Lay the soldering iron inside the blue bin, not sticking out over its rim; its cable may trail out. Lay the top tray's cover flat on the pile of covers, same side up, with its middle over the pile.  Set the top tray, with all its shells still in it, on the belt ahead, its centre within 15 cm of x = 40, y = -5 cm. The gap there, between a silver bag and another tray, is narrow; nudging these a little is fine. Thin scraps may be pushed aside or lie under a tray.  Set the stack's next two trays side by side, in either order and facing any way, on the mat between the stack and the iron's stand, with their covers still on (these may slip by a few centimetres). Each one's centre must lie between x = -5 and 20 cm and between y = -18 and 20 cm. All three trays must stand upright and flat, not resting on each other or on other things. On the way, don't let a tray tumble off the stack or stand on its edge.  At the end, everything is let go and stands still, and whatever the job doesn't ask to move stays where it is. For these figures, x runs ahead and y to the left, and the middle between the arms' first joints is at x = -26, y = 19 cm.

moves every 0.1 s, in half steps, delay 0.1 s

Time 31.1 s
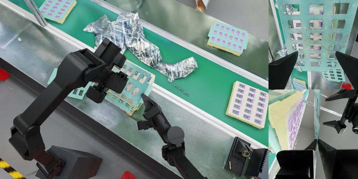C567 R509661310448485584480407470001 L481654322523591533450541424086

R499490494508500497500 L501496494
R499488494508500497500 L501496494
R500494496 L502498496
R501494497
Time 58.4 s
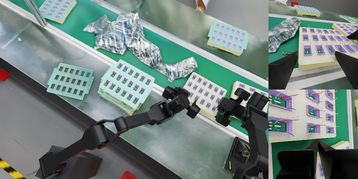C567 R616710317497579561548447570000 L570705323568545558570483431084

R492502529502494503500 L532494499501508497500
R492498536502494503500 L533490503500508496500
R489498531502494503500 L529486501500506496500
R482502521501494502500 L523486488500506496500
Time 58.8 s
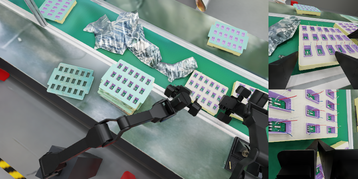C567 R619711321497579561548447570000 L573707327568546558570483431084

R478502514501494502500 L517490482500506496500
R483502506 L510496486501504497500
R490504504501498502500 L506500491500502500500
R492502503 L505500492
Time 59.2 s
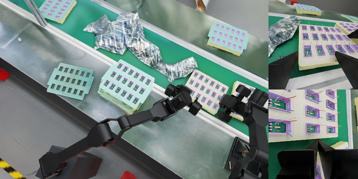C567 R619711322497579562548447570000 L573708328567546558570483431084

R496502500499500503500 L502498496500502500500
R500500500 L499500498
R503500498500500500500 L496500500
R505500497 L496502500500500500500
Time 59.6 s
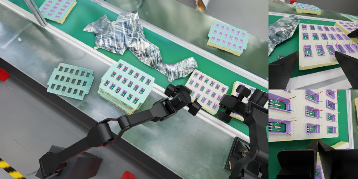C567 R619711322496579562548447570000 L573709327568546557570483430083

R508502495 L495504503
R508498497 L494500506
R504476495 L492478503
R497454492 L491454496
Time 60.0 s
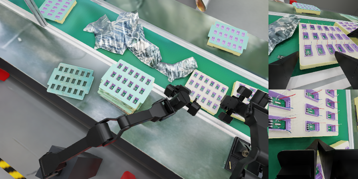C567 R620711321495579562548448570000 L573708327569546556569483430083

R497464495 L495462496
R500486500 L499486498
R500502500
hold
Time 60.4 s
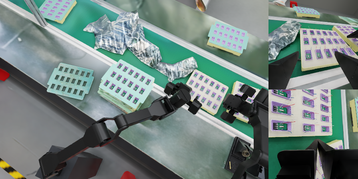C567 R620706320495578562548447570000 L572703327569546556569483430083

hold
hold
hold
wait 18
R471462502499506503500 L469462503505504511460
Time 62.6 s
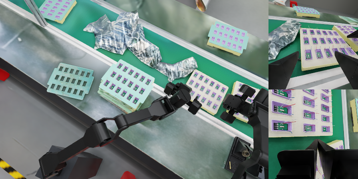C567 R620706320495578562548447570000 L572703327569546556569483430083

R441426504499510510500 L440430502508510521460
R414416509500520519500 L425410505513516528460
R405428507499526524500 L425408505514520529460
R403438507497530525500 L414426502511522533476
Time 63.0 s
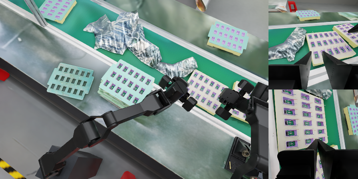C567 R607693321495578562558452566000 L560689328566552554565497424016

R401438508498530527500 L404436501510522531493
R399436509498528527500 L399440504512524530500
R399434509498526527500 L401440503512524530500
R401432508499506517500 L400440502510526531500
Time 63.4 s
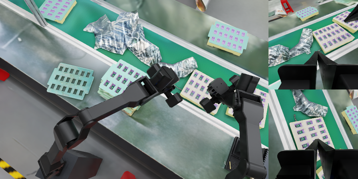C567 R587680323493579561578466553000 L542675329562562548550515415000

R401432508500488507500 L400438502510526531500
R404432487500480500500 L400438502509526530500
R409434467500482500500 L401438503508528528500
R411436459500484500500 L400438502508528528500
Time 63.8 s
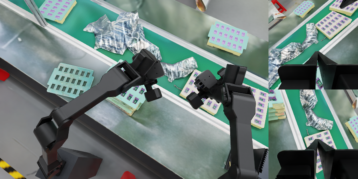C567 R568666322485579560576470558000 L521662330557571541529529409000

R409434465500482500500 L401438501508530528500
R447458479500490500500 L442462501503518517500
R481486493 L481488500500506504500
R503504501 L503502498
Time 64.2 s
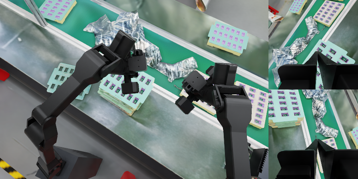C567 R553656316480578559570470565000 L506651331552578536509536407000

hold
hold
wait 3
L496502500501502502500
L485510507501506506500
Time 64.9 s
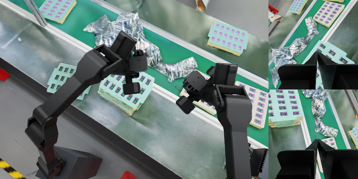C567 R554656316480579559570470564000 L506652331553577535510535407000

L473520510502510511500
L461530513501514513500
L450542515502518518500
L440544517502522518500
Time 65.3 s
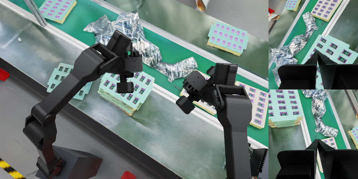C567 R554656316480579559570470564000 L500656333549581532500537407000

L432548516502526518500
L426552513500530519500
L423552508500530519500
L421550502498532515500
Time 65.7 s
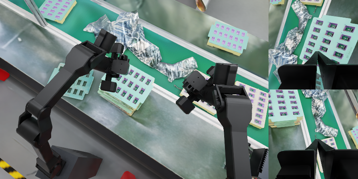C567 R554656316480579559570470564000 L488665336545586525482537409000

L423546498499532513500
L427546494496530509500
L434542489497528507500
L440536488496526505500
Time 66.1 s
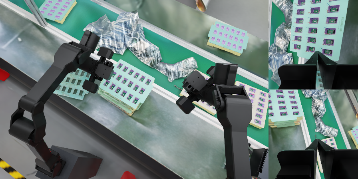C567 R554656316480579559570470564000 L471675336541590513457532416000

L448530488498522504500
L459524488498518501500
L470518490500514500500
L482508495500508500500
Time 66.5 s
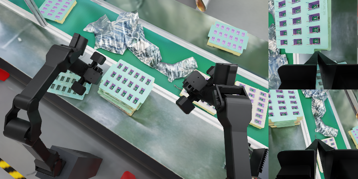C567 R554656316480579559570470564000 L461681333542591506445530422000

L493504497
hold
hold
hold
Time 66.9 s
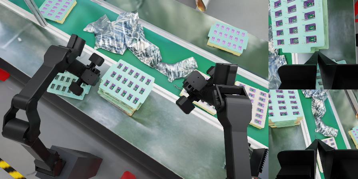C567 R554656316480579559570470564000 L460681333542591505443530424000

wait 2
R471528521500492500500
R397592562500476500500
R335650580499464503500
R349638557498468504500
R430568520498484501500
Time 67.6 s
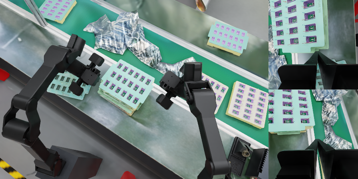C567 R532677327470579554559471575000 L460681333542591505443530424000

R489510505
R504494502
hold
hold
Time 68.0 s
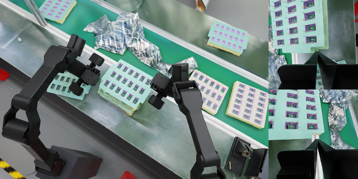C567 R527681328468579553556471578000 L460681333542591505443530424000

hold
hold
R498510504 L504510502
R496520509 L508520505
R496526512 L508526505
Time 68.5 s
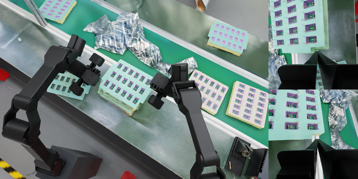C567 R527682329468579553556471578000 L460683333542591505443530424000

R494526513 L506528506
R493526511 L507528507
R493524511 L507526507
R495514508 L505514504
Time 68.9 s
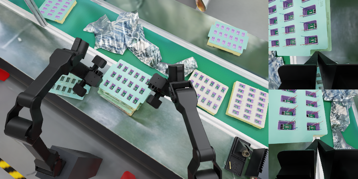C567 R526687331468579553556471578000 L462688334542591505443530424000

R494506506 L506506499
R493500504 L508502495
R488498503 L510500496
R486498500501498502500 L508498497
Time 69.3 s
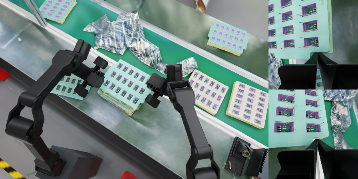C567 R525689332468579553556471578000 L463689334541591505443530424000

R480500498501496502500 L511498498501502497500
R476500496501494502500 L513496499
R473498495499492503500 L512496497500504496500
R473496495500492504500 L515494498
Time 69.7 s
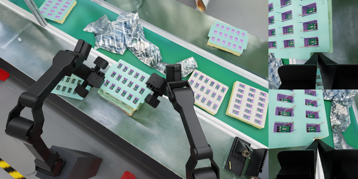C567 R525689332469579553556470577000 L463689334541591505443530423000

R472490496502494503500 L515492498501504494500
R469490496502494503500 L517490497501504494500
R466490495502492503500 L518490496501504494500
R466490495501490506500 L518488498501504494500
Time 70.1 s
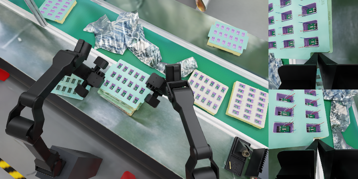C567 R525689333470579553556470577000 L463689334540591505443529423000

R465486493501490506500 L518488498501504494500
R466488495501492506500 L518490496501504494500
R465476493503492505500 L518476496501504494500
R467462492502492503500 L517462494501504494500
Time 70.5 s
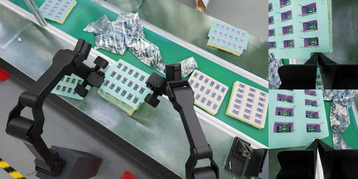C567 R525688333469579553556470577000 L463689334540592505443529423000

R469468491500492504500 L517468497503504493500
R467480492501492506500 L517484497501504494500
R468494494500492504500 L517494497500504496500
R468494494500492504500 L518492498501504494500
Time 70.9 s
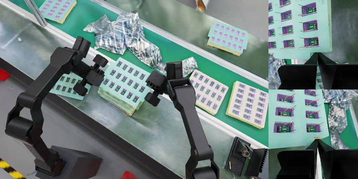C567 R524684333469579554556470577000 L463685334540591505443530423000

R468492494502492503500 L517492497501504494500
R468490494501492506500 L518492496501504494500
R468492494501492506500 L517492497501504494500
R468490494503492505500 L517492497501504494500
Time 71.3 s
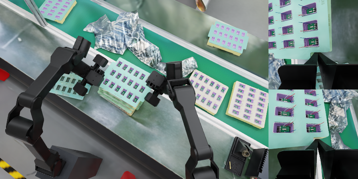C567 R524684333469579553556470577000 L463685334540592505443529423000

R468492494500492504500 L517490497501504494500
R468492494500492504500 L517492497501504494500
R468492494500492504500 L518492496501504494500
R467494492500492504500 L518492496501504494500
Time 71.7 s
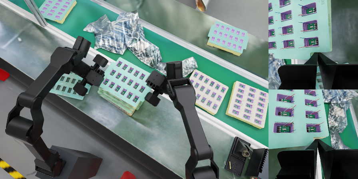C567 R524684333469579553556470577000 L463685334540592505443529423000

R476490484502492503500 L525494487501504494500
R484494475502492503500 L531492478501504494500
R489496471500492504500 L537494472501504494500
R487494475500492504500 L535492473500504493500
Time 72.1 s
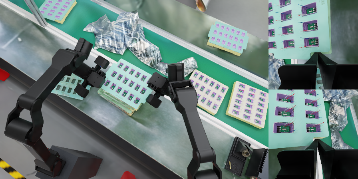C567 R526685330470579553556470577000 L465685332540592505443530424000

R487492475499492503500 L533492474501504494500
R487494472499492503500 L533492474501504494500
R489494471502494503500 L535492473501504494500
R489496474502494503500 L533492477501504494500
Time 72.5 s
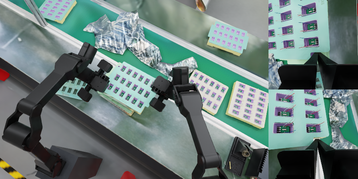C567 R530685326471580553556470577000 L468686327540591505443530424000

R490494476499494503500 L535492476501504494500
R489492474499492503500 L535492476500502493500
R490492473499492503500 L535492473500504493500
R489494474500492504500 L532490475501504494500
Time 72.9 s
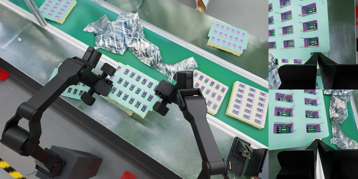C567 R534685322472581552556470577000 L472686323540591505443530423000

R490494476500494504500 L533492474501504494500
R491496475501494502500 L535492476501502494500
R491494475501492502500 L533492474501502494500
R490494476499492503500 L532492475501504494500
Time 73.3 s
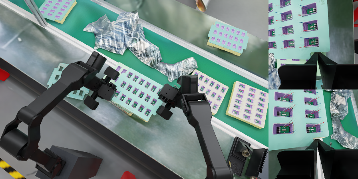C567 R538685317473581552556469577000 L476686319540591506443530423000

R490494476500494504500 L532490475501504494500
R491494475500494504500 L533490474501504494500
R493496474499492503500 L533490474500504493500
R492494476499494503500 L531490478500502493500
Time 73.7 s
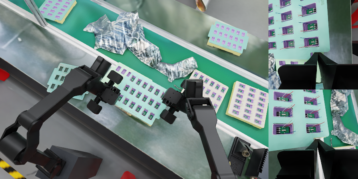C567 R541685313474582552556469577000 L479686314540591506443530424000

R491494475499494503500 L533492477501502494500
R492494476501494502500 L533490474501504494500
R494496475501492502500 L533490474501504494500
R492496476499494503500 L533490477500504493500
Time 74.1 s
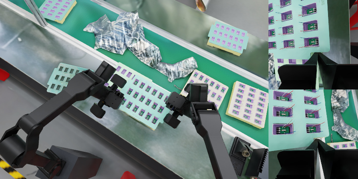C567 R545685309476583551556469577000 L483686310540591505443530423000

R495494477500494504500 L532490475500502493500
R492494476500494504500 L533490474501502494500
R495496477499494503500 L533490474501502494500
R493496478499494503500 L531490478503504493500
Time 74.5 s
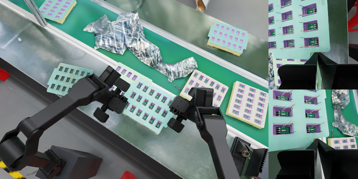C567 R549685304477583550556469577000 L487686305540591505443530423000

R493496478499494503500 L532490475500504493500
R494498475499494503500 L533490474500502493500
R497498476499494503500 L533490474501502494500
R495496477499494503500 L532490475501504494500
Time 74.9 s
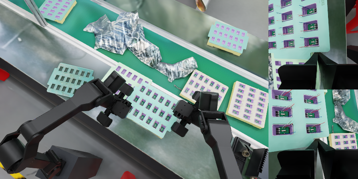C567 R552685300479584550556469577000 L490686301541591506444530423000

R495496477499494503500 L533488477501504494500
R495496477499494503500 L530488476500502493500
R495498477499494503500 L533488474502502492500
R495496477502494503500 L532490475500502493500
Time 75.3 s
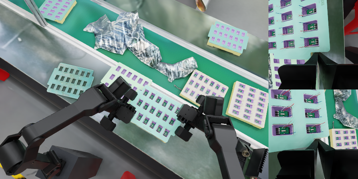C567 R556685296480585549556469577000 L494686297541591505443530423000

R495498477500494504500 L532490475501502494500
R497498476499494503500 L533488477501502494500
R498496478 L535488476501502494500
R496498479499496503500 L533488477500502493500
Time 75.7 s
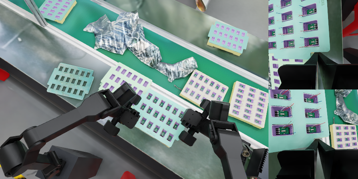C567 R560686291482586548556469577000 L498686292541591506443530423000

R496498479 L531486478502502492500
R498496478499494503500 L531488478500502493500
R498498478499494503500 L535488476500502493500
R496496479 L532486475500502493500
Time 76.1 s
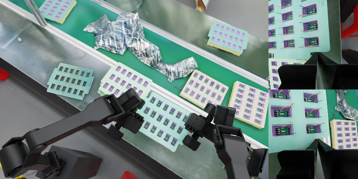C567 R563686287483586548556468577000 L501686288541591505444530423000

R496502479499496503500 L531490478503502493500
R496506479 L532496480503502493500
R499510479499494503500 L533500477500502493500
R497510480499494503500 L531500478500502493500
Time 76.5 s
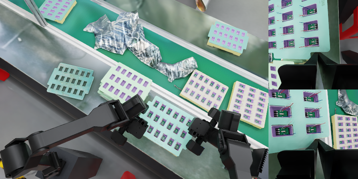C567 R566687283485587547556468576000 L504687284541591506444531423000

R497508480499496503500 L531496478500502493500
R496508482500496504500 L530496476500502493500
R497508480500494504500 L533498477500502493500
R497508480500494504500 L532498480500502493500
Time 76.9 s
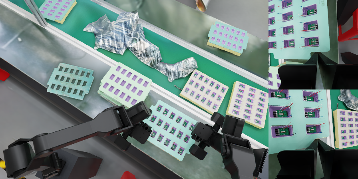C567 R570689278487588546556468576000 L508689279542591505444530423000

R497508480499494503500 L531498478500502493500
R494510480499496503500 L531496478500502493500
R497508480500496504500 L533496477500502493500
R498510482500496504500 L531496478500500493500
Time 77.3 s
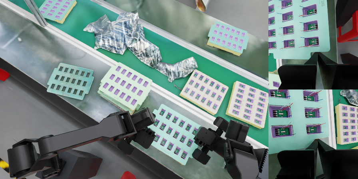C567 R574691274488588546556468576000 L512692275542591505443530423000

R500510481500494504500 L532496480500500493500
R497510480499494503500 L532496480500502493500
R499510479 L534496479502502492500
R497510480 L531494478502500492500
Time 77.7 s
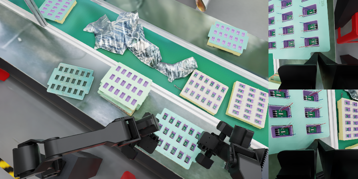C567 R577693270489588545555467577000 L515694271541591505443530423000

R497510480500496504500 L531494478500500493500
R498510482 L532496480500502493500
R500512481498496504500 L534496479500502493500
R500510481 L534492479500500493500
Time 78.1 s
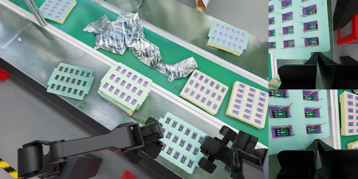C567 R580696266490589545556467577000 L518696267542591505443530423000

R497510480 L532492480502500492500
R499512479500496504500 L534494479502500492500
R499512479 L534494479500502493500
R498510482500496504500 L532492480500502493500
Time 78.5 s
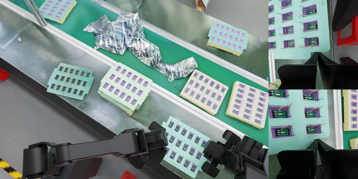C567 R584698262491589544555468577000 L522698263541591505444530423000

R499512479 L532492480499500491500
R499512479499496503500 L534494479499500491500
R499514479 L534494479500500493500
R498514482 L532494480502500492500
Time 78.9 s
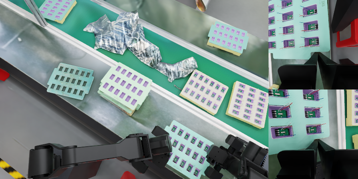C567 R587700258493590543555467577000 L525701259541591505444530423000

R500514481499498506500 L532492480501500490500
R499514479499498506500 L534492479499500491500
R499512479499496506500 L534492479500500493500
R499512479499496506500 L532492480500500493500
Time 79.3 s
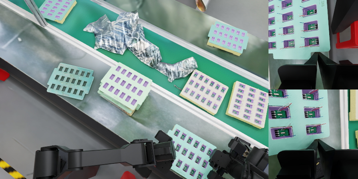C567 R591702254494590543556468577000 L529703255542591505444530423000

R497512480500496504500 L533494482500500493500
R499516479501498506500 L534494479500500493500
R499516479500498507500 L535492480499500491500
R500514481500496507500 L532490480499500491500
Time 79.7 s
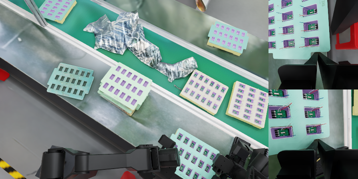C567 R594704250494590543556467577000 L532705251541591505444530423000

R500514481500496507500 L533492482499500491500
R499514479500496507500 L534492479501500490500
R499514479501496506500 L534492479500500493500
R497514480501498506500 L533490482500500493500
